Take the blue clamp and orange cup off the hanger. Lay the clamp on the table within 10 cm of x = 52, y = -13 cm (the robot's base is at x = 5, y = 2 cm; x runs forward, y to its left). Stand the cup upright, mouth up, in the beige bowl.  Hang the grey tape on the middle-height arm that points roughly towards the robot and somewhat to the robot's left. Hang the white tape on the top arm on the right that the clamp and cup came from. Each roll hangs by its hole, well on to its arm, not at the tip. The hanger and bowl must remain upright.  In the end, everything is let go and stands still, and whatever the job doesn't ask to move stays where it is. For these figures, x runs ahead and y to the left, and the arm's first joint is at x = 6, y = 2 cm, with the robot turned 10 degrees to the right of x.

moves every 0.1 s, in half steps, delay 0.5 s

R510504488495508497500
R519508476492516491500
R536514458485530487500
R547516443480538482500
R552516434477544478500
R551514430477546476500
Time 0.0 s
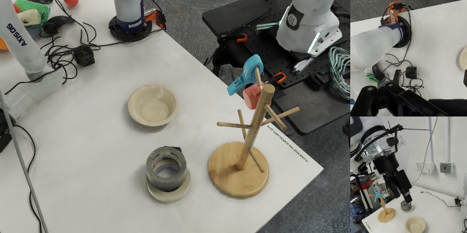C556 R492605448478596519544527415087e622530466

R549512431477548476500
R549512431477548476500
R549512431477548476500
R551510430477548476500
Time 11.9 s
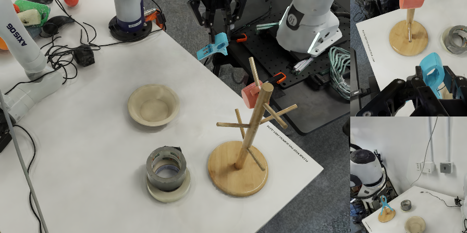C556 R525634393510584446404495474034e622529462

R440548545536488517490
R450538535530490514490
R449542531530488516490
R446548534534484517490
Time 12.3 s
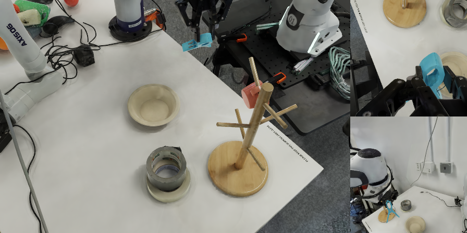C556 R516642403505593465405494470034e616528458

R448556535539480521490
R451562531539476521490
R459564519537472521490
R466564511537468519490
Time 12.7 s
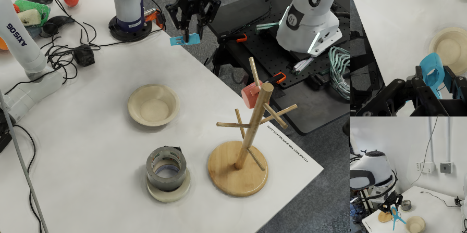C556 R510648410500598482407493464034e609528455

R475564505532466518490
R480566500530462518490
R486568501526460519490
R492572500524458517490
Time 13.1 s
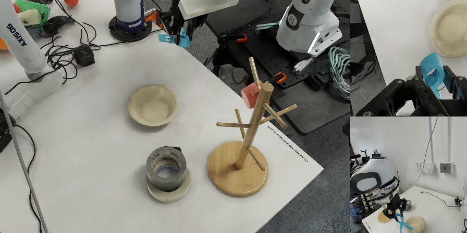C556 R504657417491600504412494452034e602528451

R500578500519454514490
R504582501515452513490
R511584502508450511490
R517588503504448509490
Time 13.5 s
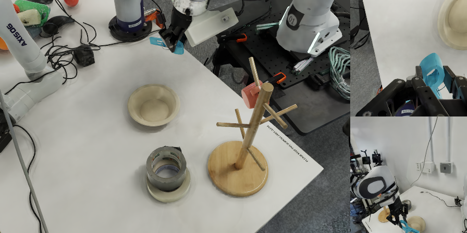C556 R500666421480596522423498436034e592529450

R524588505499448506490
R526588507499446504490
R525564501496462499490
R522560496495468497490
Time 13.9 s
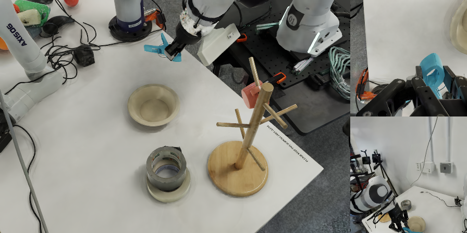C556 R499676423467590528437501422034e583531450

R516552490495472497490
R514550489496472499490
R515542493498480498490
R511540494499486496490
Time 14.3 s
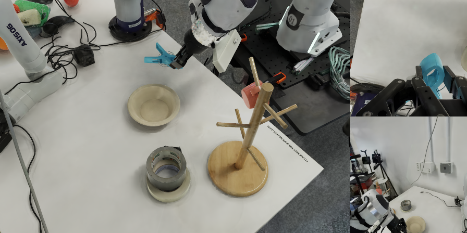C556 R501689427454586520462501408034e571535452

R509536494499492496490
R509532492500494498490
R509530494
R509528494e471518516
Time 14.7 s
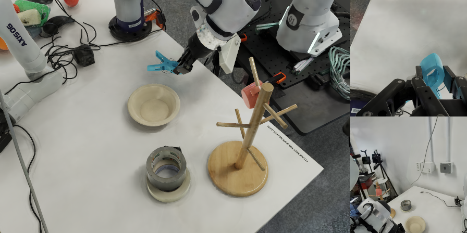C556 R502695427451586514473500404034e564538454

R509526494499494496490e471518520
R511526492499494496490
R511522494499494496490
R511516492499494496490
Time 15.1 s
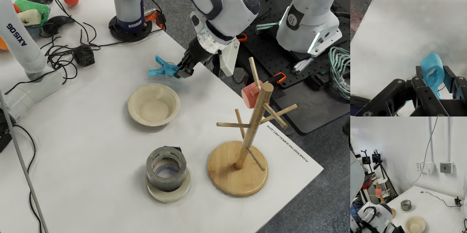C556 R502699428450586513475500403034e559540455

R511510492
R511506492
R511504492
R512504491
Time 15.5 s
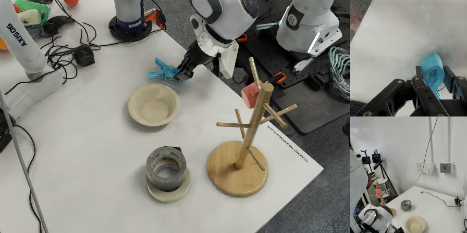C556 R502702428450586512475500403034e557542457

R511504494
R509502496
R508502500
R506500501
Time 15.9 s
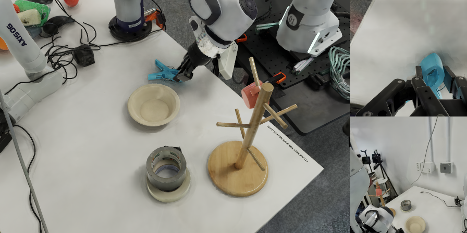C556 R501703428451586512476500403034e555543457

R506500501
R506500501
R506500501
R506500501
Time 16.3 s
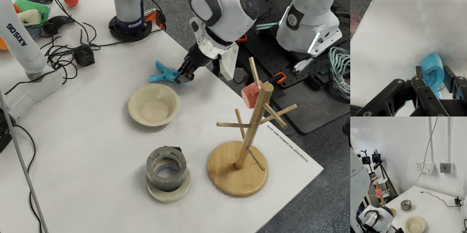C556 R502704427451587511477499403034e555543457

R506500501
R504500501
hold
hold
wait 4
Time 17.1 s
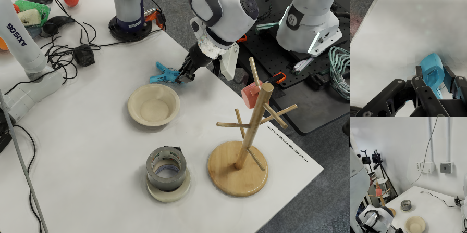C556 R503704426451587511478500402033e555543457

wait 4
R500498502500502500524
R500498502500502500524
R500498502500502500524
R496498503502502502517
R494496501500502502509
R492496500
R492496500
